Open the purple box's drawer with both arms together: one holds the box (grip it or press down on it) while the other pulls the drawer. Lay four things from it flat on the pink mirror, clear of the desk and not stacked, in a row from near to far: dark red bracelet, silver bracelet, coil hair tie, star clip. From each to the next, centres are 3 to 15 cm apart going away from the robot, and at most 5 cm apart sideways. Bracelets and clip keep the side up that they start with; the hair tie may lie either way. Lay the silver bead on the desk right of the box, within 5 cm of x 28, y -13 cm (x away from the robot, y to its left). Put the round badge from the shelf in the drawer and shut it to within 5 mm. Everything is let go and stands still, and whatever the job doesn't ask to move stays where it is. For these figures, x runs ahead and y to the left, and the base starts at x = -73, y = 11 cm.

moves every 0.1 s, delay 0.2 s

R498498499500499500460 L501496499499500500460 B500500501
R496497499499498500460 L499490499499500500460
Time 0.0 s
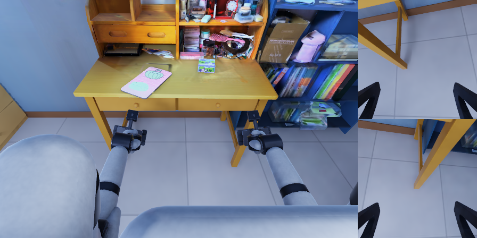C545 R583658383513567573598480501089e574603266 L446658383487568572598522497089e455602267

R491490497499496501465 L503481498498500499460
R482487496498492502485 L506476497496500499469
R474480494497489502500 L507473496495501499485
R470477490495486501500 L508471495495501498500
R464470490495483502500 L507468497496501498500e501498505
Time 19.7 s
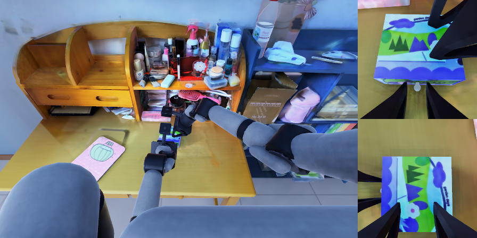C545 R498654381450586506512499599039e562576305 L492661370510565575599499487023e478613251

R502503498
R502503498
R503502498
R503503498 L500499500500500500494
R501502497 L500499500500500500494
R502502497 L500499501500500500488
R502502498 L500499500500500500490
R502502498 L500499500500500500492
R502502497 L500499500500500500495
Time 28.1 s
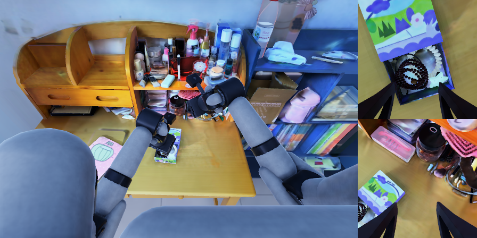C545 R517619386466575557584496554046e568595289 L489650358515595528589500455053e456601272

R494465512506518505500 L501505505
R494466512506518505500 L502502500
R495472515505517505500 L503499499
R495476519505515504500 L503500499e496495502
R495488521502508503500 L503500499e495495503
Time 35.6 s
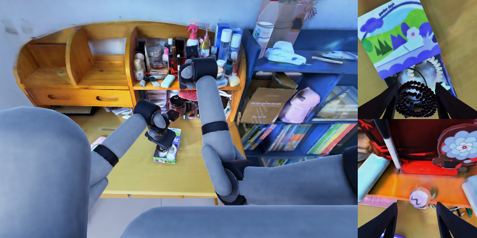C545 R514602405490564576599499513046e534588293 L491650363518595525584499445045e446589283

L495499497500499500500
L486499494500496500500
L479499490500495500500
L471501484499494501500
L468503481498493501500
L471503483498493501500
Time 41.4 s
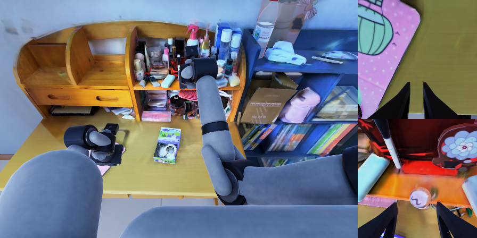C545 R514602405490564576599499513046e534588293 L444649342498595530600503498015e445602254

R500498500 L522495510
L522495510500501499500
R500502500 L528498511500501500500
L538496514500502498500
L524495510
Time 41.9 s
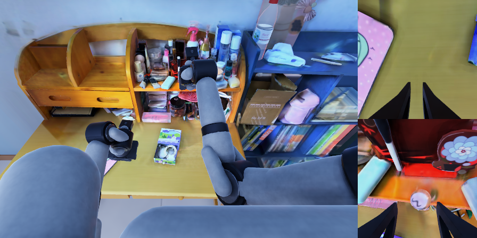C545 R511608403490564577599500513046e531593290 L454654346499595532600502495014e449610257

L522495510500501499500
R502501500 L528496512500502500500
R502502500 L538497514500503499500
R502501500 L525497510
L523497510500501499500
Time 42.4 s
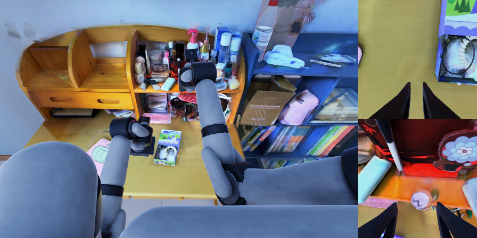C545 R509607402490564576599499513046e529591289 L467653351502594533600501492014e457609262

L528498512
L534497513500502498500
L524496510
L516501507
L515506505
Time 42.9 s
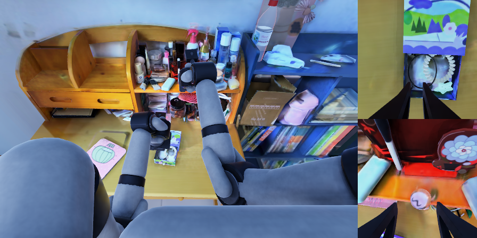C545 R510607402491564576599499513046e529591289 L481653357504594533599499489014e467609267

L517505504500501499500
L513503504
L510503503e515500500
L507504502e515501498
L508505499
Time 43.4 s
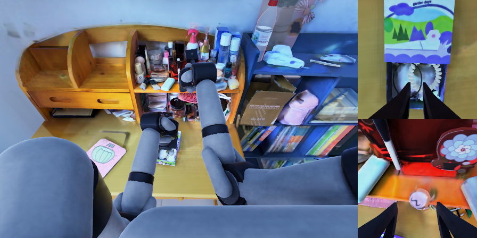C545 R510608402491564576599499513046e529591289 L486655359504594533599500489014e471609269

L505507497
L504507498
L504507499
L503504499
L503501499e506500498
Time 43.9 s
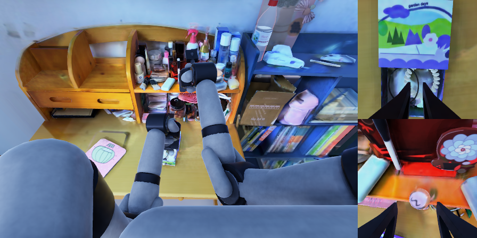C545 R510608402491564576599499513046e529591289 L488658360504594534599500489014e474609269

L502500499e506500498
L504500498
L504498499
L503498499
L502498499
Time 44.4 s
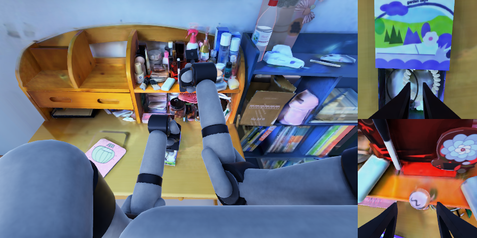C545 R510608402491564576599499513046e529591289 L488659359504594534599500489014e475609269

L502498499
L502498499
L502498499
L502498499
L502498499
L502498499
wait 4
L499503499
L498507498
L498510498
L498510499
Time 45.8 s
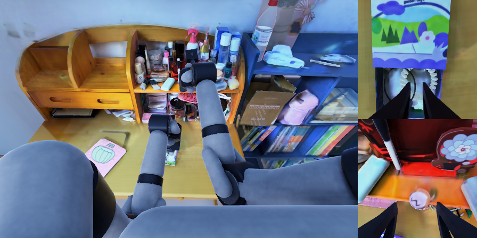C545 R510608402491564576599499513046e529591289 L489659359505594533599499488014e476609268

L497511499
L497511499
L497507499
L497504499
L497502500500500501495
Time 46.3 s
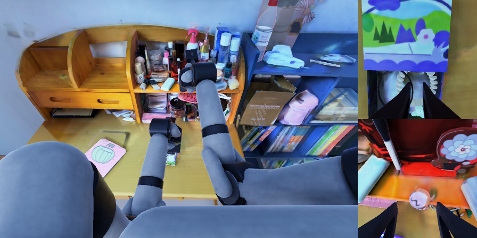C545 R510608402491564576599499513046e529591289 L490663359506594534599498488014e476610268

L497502500500500501495
L497502500500500501495
L497502500500500501495
L497502500500500501495
L498501500
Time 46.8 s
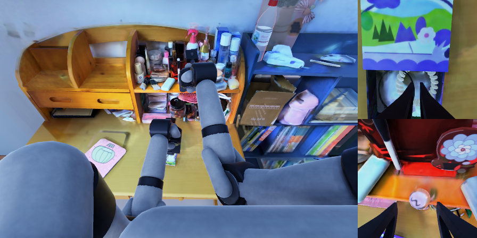C545 R510608402491564576599499513046e529591289 L489664359506594534599498488005e476610267

hold
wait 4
L500496498
L500492497501501500500
L501484497502504499500
L502478498502506499500e492500496
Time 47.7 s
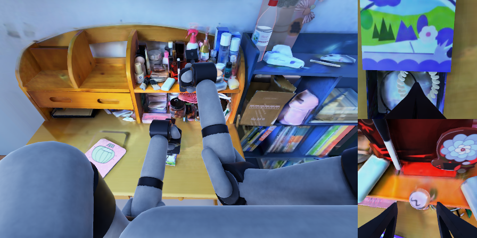C545 R510608402491564576599499513046e529591289 L489664359505594534599499488000e475610267

L502479499502506499500e492499498
L501481500502505499500
L501489499501503499500
L502492501
L505495500
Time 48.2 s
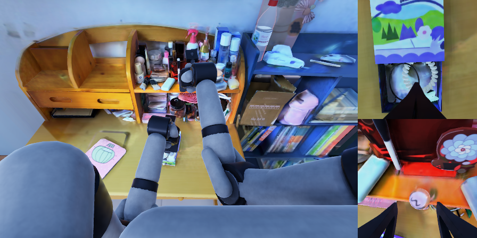C545 R510608402491564576599499513046e529591289 L488657357507593536598500480000e471610266

L504495500
L504495500
L504496500
L505496500
L505496500
L505496500
L505496500
L504496500
L503496500
L502497500
L502497500
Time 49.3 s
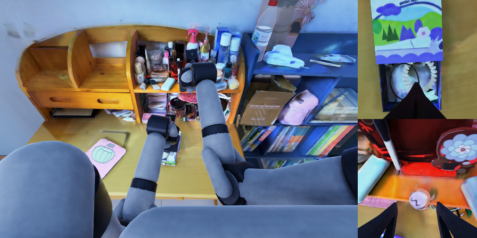C545 R510608402491564576599499513046e529591289 L488656357508593536598500480000e470610266

L502497500
L502497500
L502497500
L501498500
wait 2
L501504501500500500514
L501509502500500500514
L501513503500500500510
L500513502
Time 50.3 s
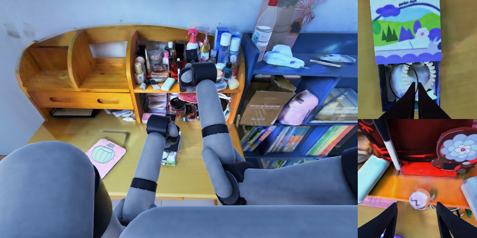C545 R510608402491564576599499513046e529591289 L489657358508593536598499479008e471610266

L499509502
L499507502
L499508501
L499507501
L499507501
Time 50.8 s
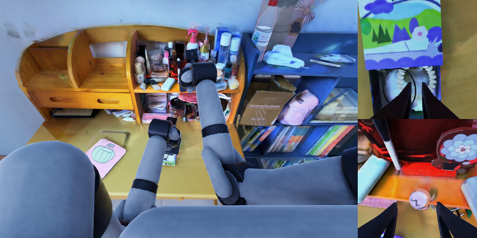C545 R510608402491564576599499513046e529591289 L490661358509593536598499479012e471610266

L499508501
L498507500
L498504500
L498503500
L497502500
